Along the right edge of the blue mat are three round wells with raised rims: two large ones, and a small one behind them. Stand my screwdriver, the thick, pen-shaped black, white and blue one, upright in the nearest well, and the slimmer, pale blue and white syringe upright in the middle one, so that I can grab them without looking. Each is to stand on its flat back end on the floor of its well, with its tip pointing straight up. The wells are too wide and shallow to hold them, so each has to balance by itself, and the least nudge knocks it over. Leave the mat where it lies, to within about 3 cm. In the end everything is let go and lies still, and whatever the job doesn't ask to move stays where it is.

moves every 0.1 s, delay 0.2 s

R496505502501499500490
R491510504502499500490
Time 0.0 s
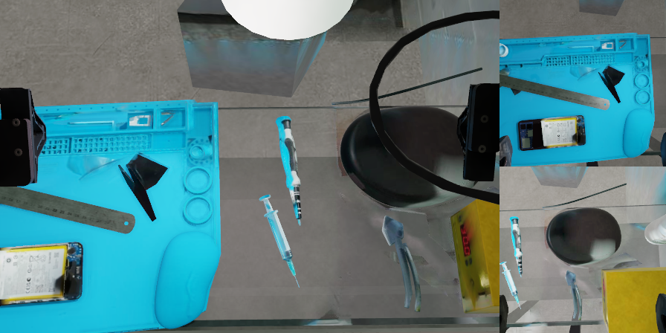C570 R555599296501588547600499499098 L442602294501589546600498500098

R482520507503498500485
R476524510505498500490
R476523512507499500495
R478522515508500499490
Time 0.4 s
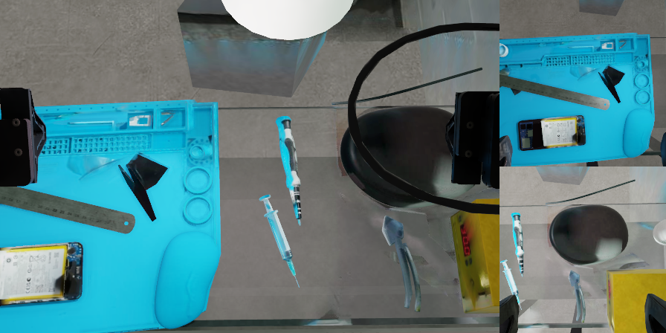C570 R551606297500589546600499502081 L442602294501589546600498500098

R478522517509501499490
R479521517508501499494
R479522518509502500490
R479522519509502500490
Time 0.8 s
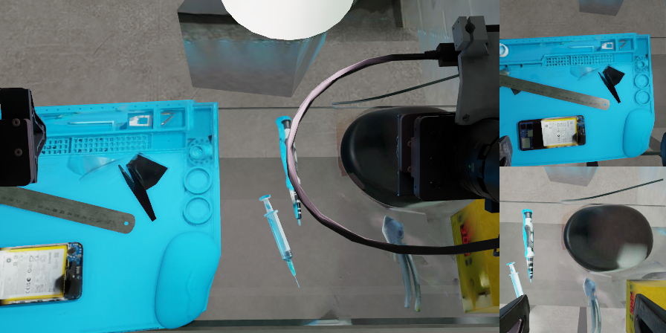C570 R542617299498588547600499507069 L442602294501589546600498500098

R479522518509502500495
R479521518509501500490
R479522519510501501490
R480522518509501501494
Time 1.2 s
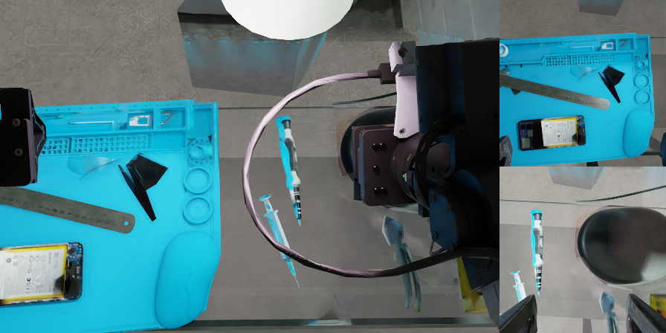C570 R534627302497587550600499509057 L442602294501589546600498500098

R479525519509501501489
R478526520508501501490
R479528519508501500495
R480529519508501500500
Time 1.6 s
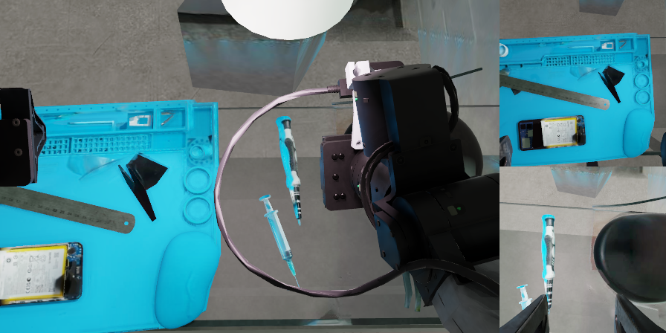C570 R526637305496584554599499510042 L442602294501589546600498500098

R481528518508501501500
R482525518508501501500
R487515515507501501500
R490512514507501501500
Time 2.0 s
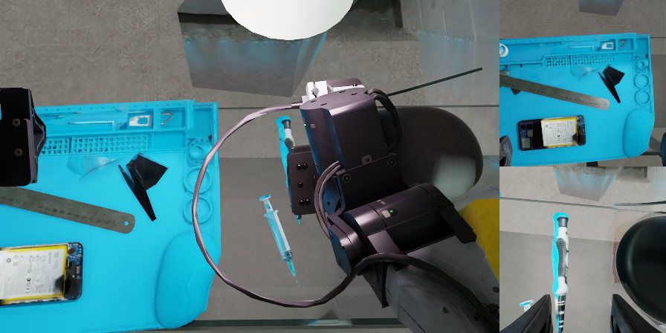C570 R520649308495583556599498512040 L442602294501589546600498500098

R493510512507501501500
R493514509505501501500
R494514506504501500500
R494510506504501500500
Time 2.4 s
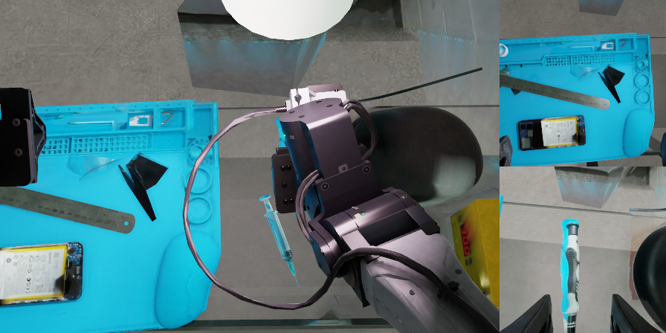C570 R516655311494580559599498513040 L442602294501589546600498500098

R495507506504500500500
R497504505503501500500
R499505504
R499507502
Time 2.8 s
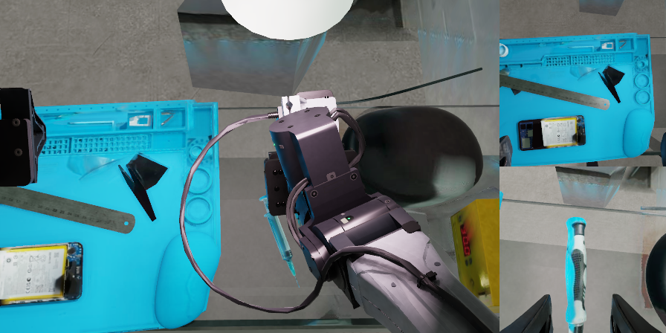C570 R514658312494579561599498513040 L442602294501589546600498500098

R499510501
R499510500
R500507500
R500503501
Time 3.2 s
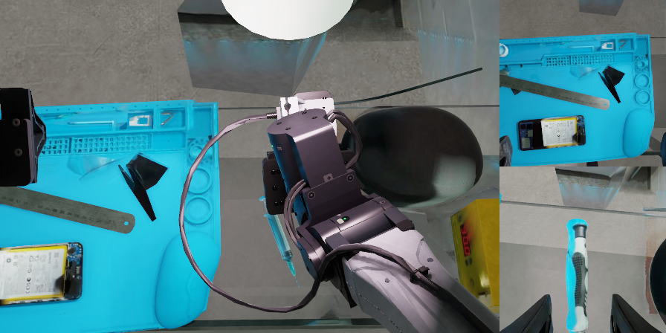C570 R514660312494578562599498513040 L442602294501589546600498500098

hold
R500502500
R500503500
R501503499
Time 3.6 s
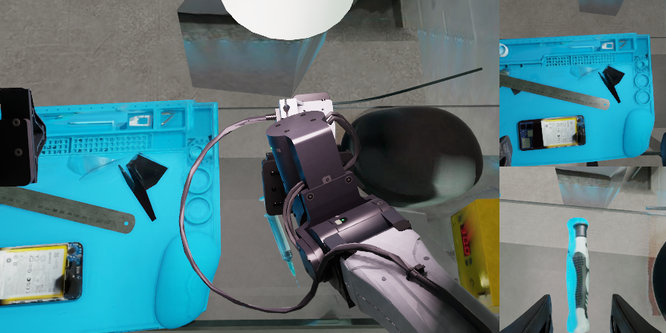C570 R514661313493578562599498513040 L442602294501589546600498500098

R501502499
hold
hold
hold
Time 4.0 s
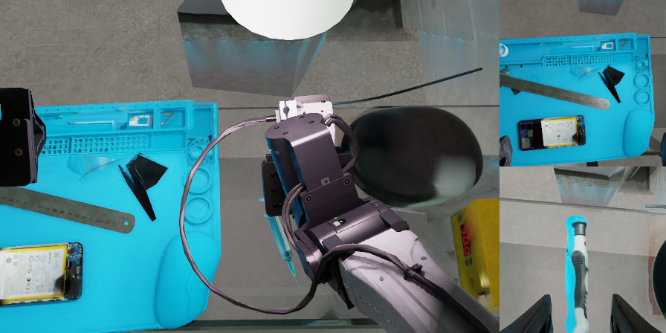C570 R514661312494578562599498512040 L442602294501589546600498500098

R498503505500499500494
R497507510500499500494
R496512513
R495511515
R496502514503499502500
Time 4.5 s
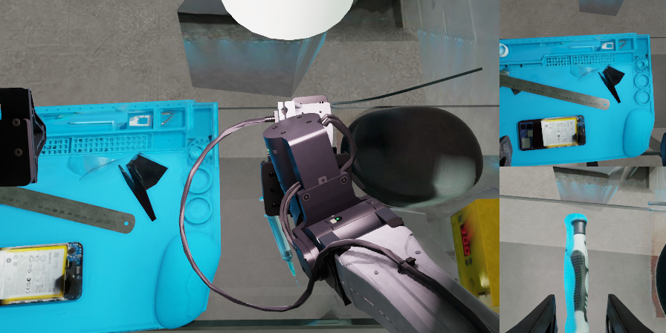C570 R514664313495579561599497512034 L442602294501589546600498500098

R496499514504499502500
R496498513504499502500
R496502511502498501500
R497503508
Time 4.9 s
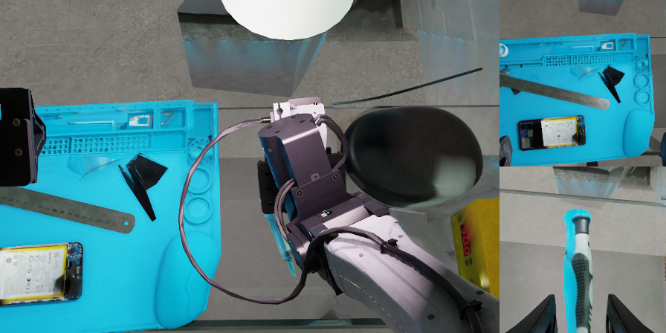C570 R513668315495579561599497512034 L442602294501589546600498500098

R497502507
R497502507502498501500
R498503506
R499503504
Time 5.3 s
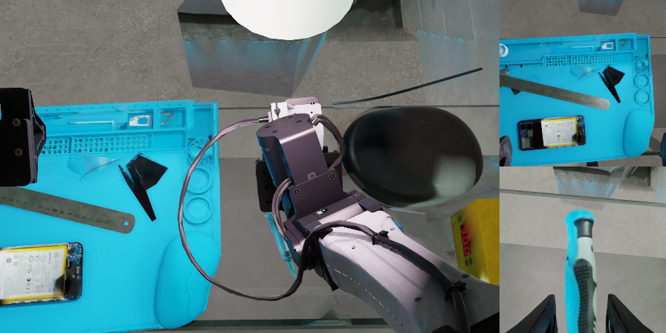C570 R512670316495579561599497512034 L442602294501589546600498500098

R499504503
R500503501
R500503501
hold
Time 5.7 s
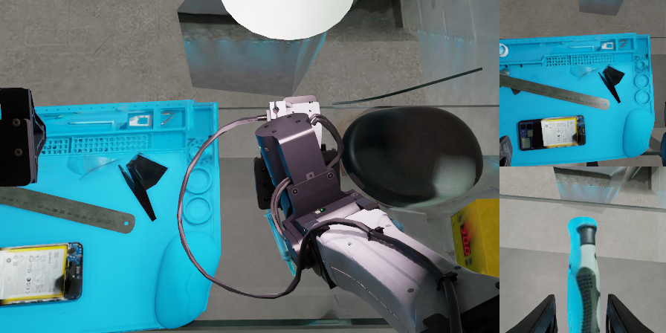C570 R512671317494578562599498512034 L442602294501589546600498500098

hold
hold
R500501500499498500465
R500501500499499501465
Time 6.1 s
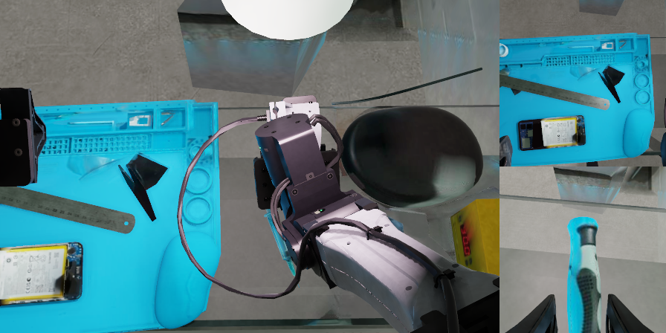C570 R512671317494578563599498512034 L442602294501589546600498500098

R501501500500499501480
R501501500500500500480
R501501499500500500480
R500494499
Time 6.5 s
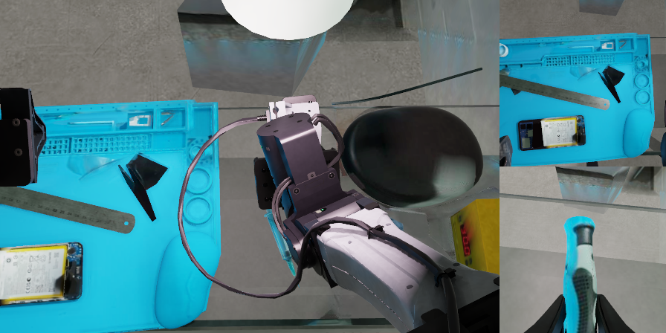C570 R512671317493578562599498513020 L442602294501589546600498500098

R500487499
R500480499495503502490
R499473498491506505490
R498468499487510509490
R497466497484513512490
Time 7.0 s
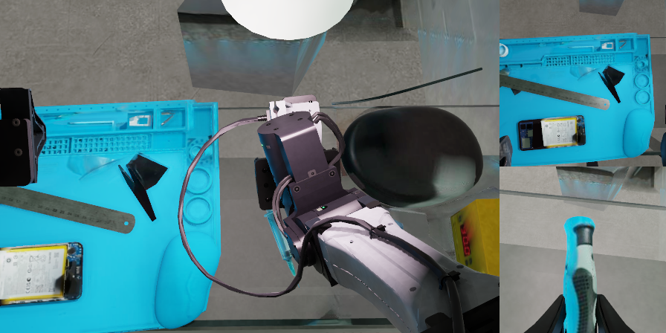C570 R512670317494580560599498513020 L442602294501589546600498500098

R496468492481515513490
R495472487478515513490
R494476483476516512490
R493480480475516512490
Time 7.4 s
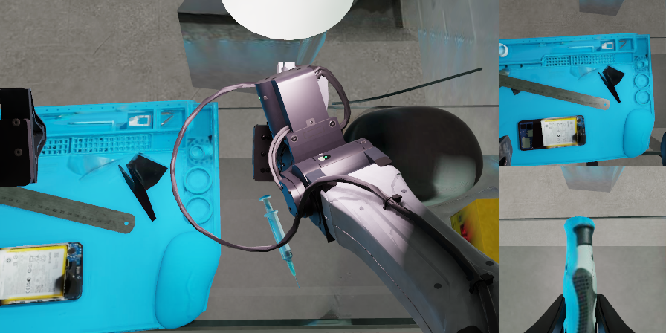C570 R510661319491587549600509502020 L442602294501589546600498500098

R492485478473516512490
R492486475473516512490
R490485475473516512490
R488484475474516512490
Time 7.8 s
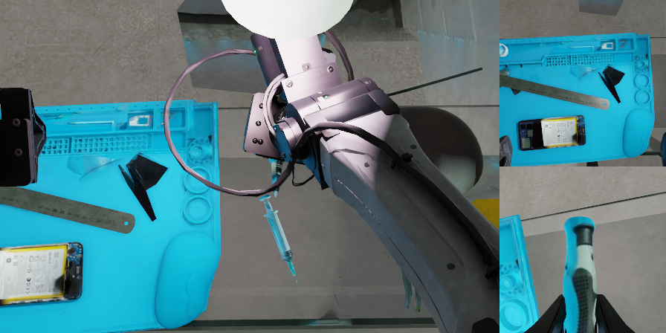C570 R508654318486594533597519486020 L442602294501589546600498500098

R486484475474516512490
R486484474474516512490
R484485474473517512490
R483485474473517512490
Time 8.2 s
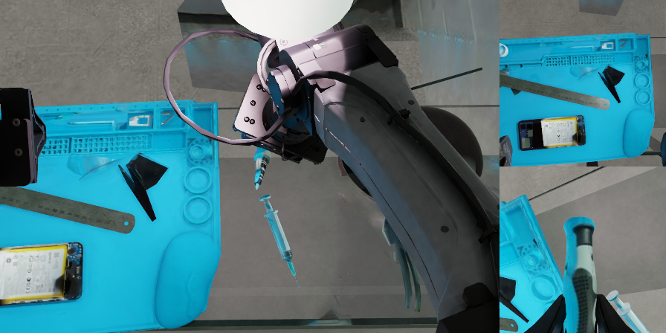C570 R504650315479597514592525468020 L442602294501589546600498500098

R482486474473516512490
R481487472473516512490
R481488472473516513490
R480489473473516513490
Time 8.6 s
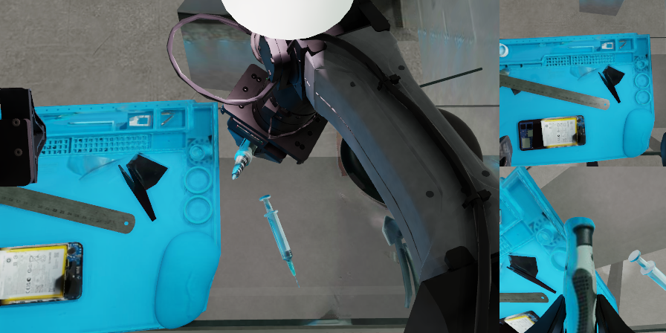C570 R499648311469595497583526450020 L442602294501589546600498500098

R479490475474516513490
R478491477474516513490
R477493478474516513490
R477496478473516513490
